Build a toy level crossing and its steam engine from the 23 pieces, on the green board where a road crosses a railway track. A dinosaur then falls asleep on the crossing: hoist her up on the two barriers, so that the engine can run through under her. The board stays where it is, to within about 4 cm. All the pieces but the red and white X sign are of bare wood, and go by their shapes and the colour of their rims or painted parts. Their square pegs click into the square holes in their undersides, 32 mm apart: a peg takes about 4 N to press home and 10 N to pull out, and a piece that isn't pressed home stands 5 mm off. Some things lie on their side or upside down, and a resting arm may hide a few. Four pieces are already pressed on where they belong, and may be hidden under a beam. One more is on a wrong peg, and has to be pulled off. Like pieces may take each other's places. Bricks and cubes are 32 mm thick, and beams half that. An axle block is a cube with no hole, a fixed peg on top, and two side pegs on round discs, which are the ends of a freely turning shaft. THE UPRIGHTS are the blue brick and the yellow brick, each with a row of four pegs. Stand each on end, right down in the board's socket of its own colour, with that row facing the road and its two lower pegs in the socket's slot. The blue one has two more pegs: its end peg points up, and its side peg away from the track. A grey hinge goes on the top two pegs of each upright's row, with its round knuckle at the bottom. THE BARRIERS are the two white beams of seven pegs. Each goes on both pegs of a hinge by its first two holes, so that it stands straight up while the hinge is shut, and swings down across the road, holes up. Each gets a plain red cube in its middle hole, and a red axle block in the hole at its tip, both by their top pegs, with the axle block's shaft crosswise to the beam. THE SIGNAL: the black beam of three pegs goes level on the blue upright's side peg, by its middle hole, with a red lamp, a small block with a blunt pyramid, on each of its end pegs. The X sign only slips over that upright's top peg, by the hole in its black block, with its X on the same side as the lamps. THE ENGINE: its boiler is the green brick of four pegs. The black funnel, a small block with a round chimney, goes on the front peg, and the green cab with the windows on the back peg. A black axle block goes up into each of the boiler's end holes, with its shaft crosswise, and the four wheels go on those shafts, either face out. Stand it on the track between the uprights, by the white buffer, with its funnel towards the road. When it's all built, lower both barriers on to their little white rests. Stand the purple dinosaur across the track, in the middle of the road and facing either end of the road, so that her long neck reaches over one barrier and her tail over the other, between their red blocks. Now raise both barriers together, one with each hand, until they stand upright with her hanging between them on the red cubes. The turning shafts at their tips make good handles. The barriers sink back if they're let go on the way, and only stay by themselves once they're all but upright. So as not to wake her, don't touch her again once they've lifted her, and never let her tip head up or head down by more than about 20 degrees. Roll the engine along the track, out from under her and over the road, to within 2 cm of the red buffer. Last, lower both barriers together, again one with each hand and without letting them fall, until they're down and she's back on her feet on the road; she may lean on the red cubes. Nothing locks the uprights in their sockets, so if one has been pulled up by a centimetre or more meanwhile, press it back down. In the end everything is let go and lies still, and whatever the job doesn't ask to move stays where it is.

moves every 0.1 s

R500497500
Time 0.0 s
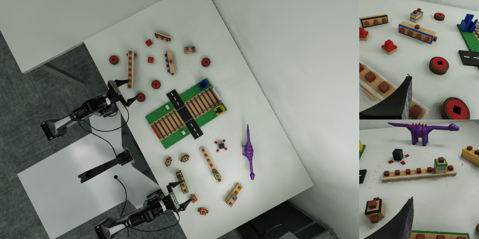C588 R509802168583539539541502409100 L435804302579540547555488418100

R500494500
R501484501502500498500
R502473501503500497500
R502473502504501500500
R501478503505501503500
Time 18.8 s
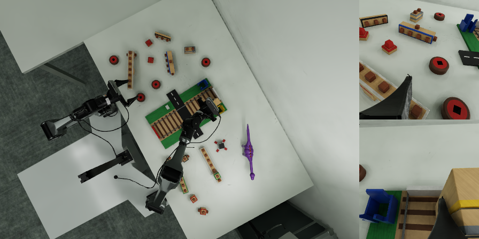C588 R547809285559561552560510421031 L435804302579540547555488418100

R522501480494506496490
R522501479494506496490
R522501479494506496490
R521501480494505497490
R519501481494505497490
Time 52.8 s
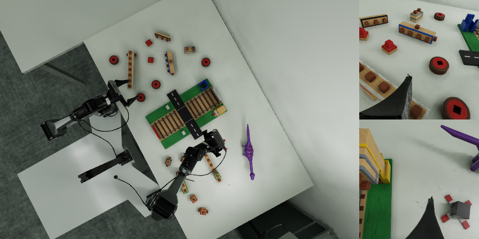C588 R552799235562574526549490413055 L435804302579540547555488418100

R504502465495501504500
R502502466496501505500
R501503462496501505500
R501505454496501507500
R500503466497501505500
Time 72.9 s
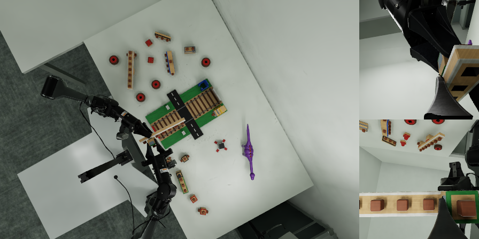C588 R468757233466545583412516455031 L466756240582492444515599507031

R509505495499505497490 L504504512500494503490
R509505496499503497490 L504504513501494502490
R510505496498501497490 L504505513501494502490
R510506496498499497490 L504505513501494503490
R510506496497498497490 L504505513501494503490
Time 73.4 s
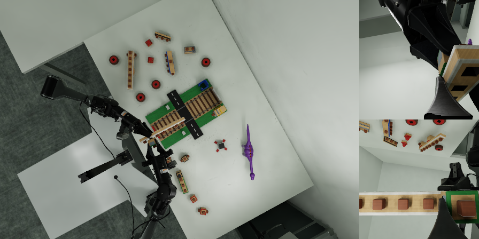C588 R469757233467546583412517456031 L467756241583492445514599507031

R509506497498499497490 L504504511500495503490
R503505498498499498490 L502503505
R502506499
R502506499
R502506500 L499499498
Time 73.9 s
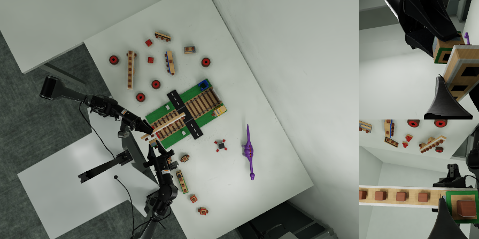C588 R470757232467546582413519455031 L467757244586494449511599507031

R502505500 L499500498
R501504500 L499500498
R501503500
hold
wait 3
R501499492500499502490
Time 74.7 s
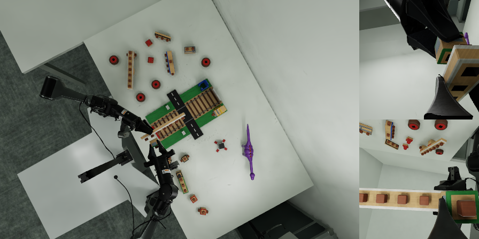C588 R471758232468548582413519455031 L467757243586494449511599507031

R503498484501499503490
R505497483502499502490
R505494486503499501490
R516496487503501494490
R525500485503503488490
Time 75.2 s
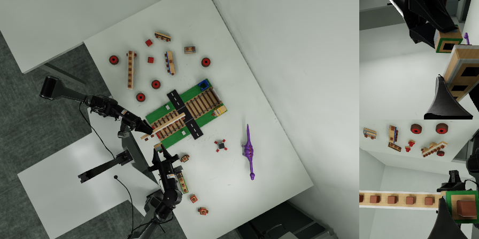C588 R477758227470548583412519457031 L467757243586494449511599507031

R531507482502503482490
R533513480501502478490
R522511485500500483490
R520512484499499482490
R522515481498498480490
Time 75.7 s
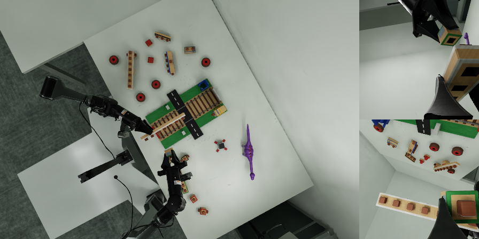C588 R489763220484553583418539459031 L467757243586494449511599507031

R526519477496498476490
R526521475494497474490
R525522474493496474490
R525522473492496474490
R523523472491495475490
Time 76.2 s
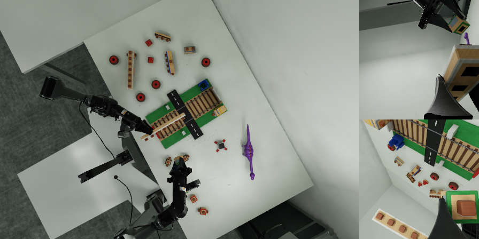C588 R500772210499563578435559452031 L467757243586494449511599507031

R522523471490494476490
R520523470489493476490
R519523470488492476490
R517523469487491477490
R517523468486491478490
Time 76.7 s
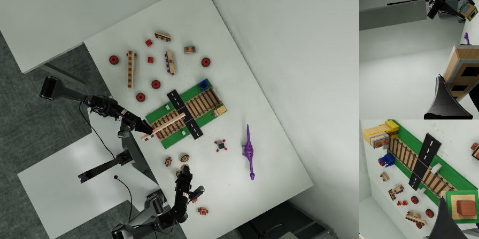C588 R507782198511573567459565436031 L467757243586494449511599507031

R515523467486490479490
R514523467485489479490
R512524466484488480490
R511524466484488481490
R509524466483487482490
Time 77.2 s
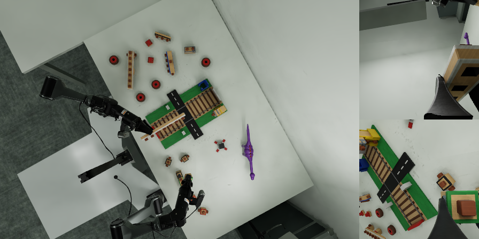C588 R511792185519582554485557419031 L467757243586494449511599507031

R507524466483486483490
R504524466483485485490
R503524466482484486490
R501525467482483487490
R500524468483484488490
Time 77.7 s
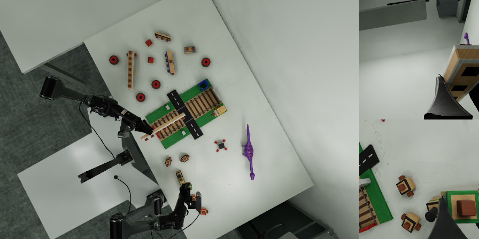C588 R511803172523589540510538408031 L467757243586494449511599507031

R500517477487488490490
R500515481489489492490
R500514484491491493490
R500514485491491494490
R500510488493493495490
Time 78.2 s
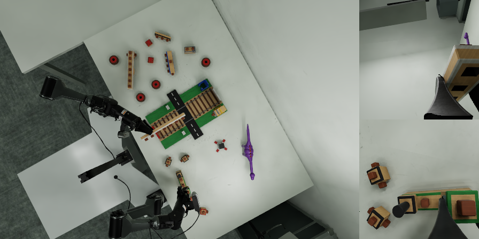C588 R509810165523592531525525407031 L467757243586494449511599507031

R501509490494495495490
R501508492496496496490
R502508494496496496490
R502507495497497496490
R502508495497497496490
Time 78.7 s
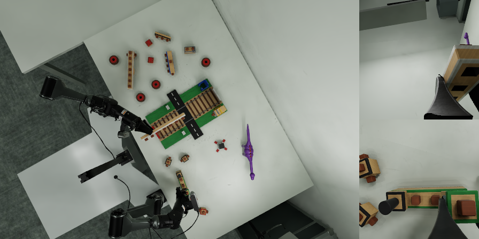C588 R508813163524593529531521407031 L467757243586494449511599507031

R501508494497497497490
R502506495497498497490
R503503497498499497490
R503501498498499497490
R503500499499499497490
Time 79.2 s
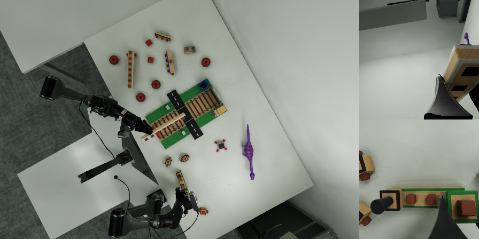C588 R508815162524593527532519407031 L467757243586494449511599507031

R503500499
R503500499
R503500499
hold
hold
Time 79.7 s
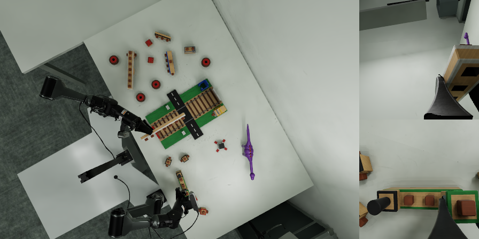C588 R509815161526593527534517407031 L467757243586494449511599507031

hold
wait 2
R501503499
R503506498
R503505498
R502503499
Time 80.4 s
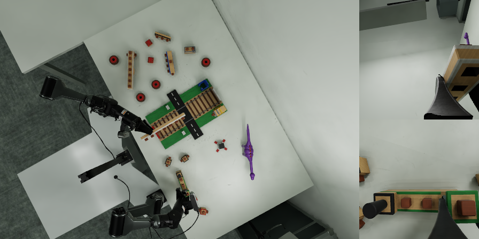C588 R510816161527592527534517407031 L467757243586494449511599507031

R500504501
R499506502
R498507502
R498506501
R498504501
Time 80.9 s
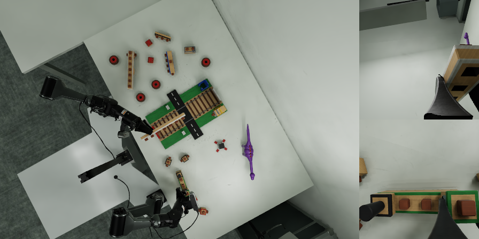C588 R510817161528592526533517407031 L467757243586494449511599507031

R499503501
R497503502
R494503503500500502490
R493503503
R493503503
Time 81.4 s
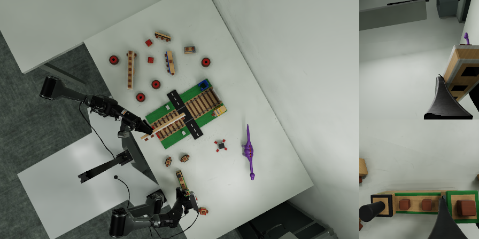C588 R510817161528592527533517407031 L467757243586494449511599507031

R491504503500499503490
R490505503500499503490
R490505502500499503490
R491505502500499504490
R492505502499499502490
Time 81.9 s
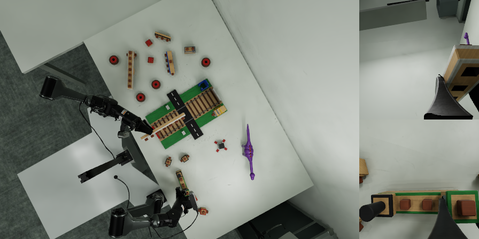C588 R509817161529592526533517407031 L467757243586494449511599507031

R493504501498499500490
R492504501498499499490
R493504501498499499490
R494504501498499498490
R495503500497499498490
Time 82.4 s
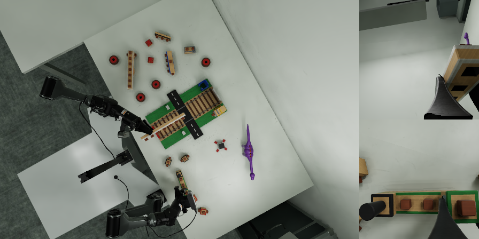C588 R509817162534591525534513407031 L467757243586494449511599507031

R495503500497500498490
R495503500497500498490
R496503500498500497490
R496504500498500497490
R496504500497499497490
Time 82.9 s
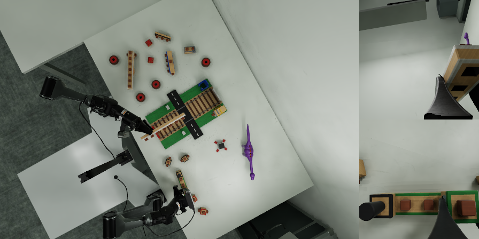C588 R508817162539589522534508406031 L467757243586494449511599507031

R496504499497500497490
R496504499497500497490
R496505499497500497490
R496505499497500497490
R496505499497500497490
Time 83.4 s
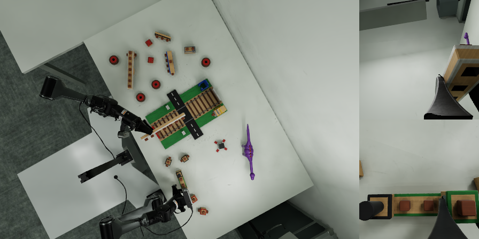C588 R508817163545587520535503406031 L467757243586494449511599507031

R496505499498500498490
R496505499498500498490
R496506499
R496506498
R496506498
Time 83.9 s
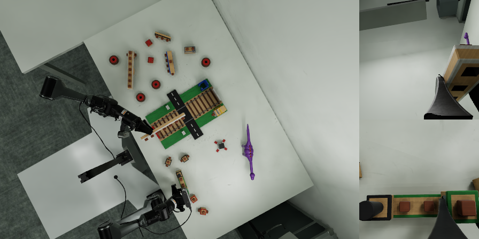C588 R508817163549585519535500406031 L467757243586494449511599507031

R496506498
R496506498
R496506498
R496506498
R496506498
R496506498
R496506498
R496506498
R496506498
R495506499
R496500498
R497494498499501503490
R498493498499500504490
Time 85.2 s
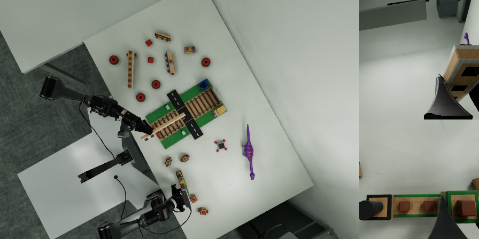C588 R508817162548586518535500406031 L467757243586494449511599507031

R500492499500500504490
R503492500501499503490
R504492501502499504490
R504493502503499505490
R504494502504499506490
